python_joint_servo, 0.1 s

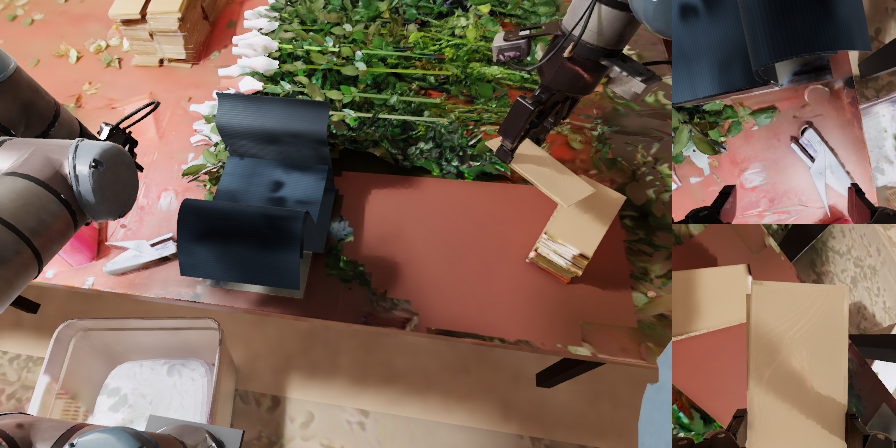R joints 86 -79 92 -86 -78 -51, 497 -150 235, -25 24 -94, -67 65 35, 77. L joints 92 -104 126 -120 -88 -74, 390 463 193, 14 5 -99, -97 22 -12, 87. Camera 71 2 757, 46 16 -87, 16 -98 -9
right.servo_j([1.495, -1.386, 1.606, -1.506, -1.354, -0.891])
right.gripper.move(0.077)
left.servo_j([1.604, -1.818, 2.204, -2.094, -1.538, -1.298])
left.gripper.move(0.087)

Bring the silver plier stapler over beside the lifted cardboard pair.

right.gripper.move(0.060)
left.servo_j([1.689, -1.725, 2.266, -2.168, -1.563, -1.548])
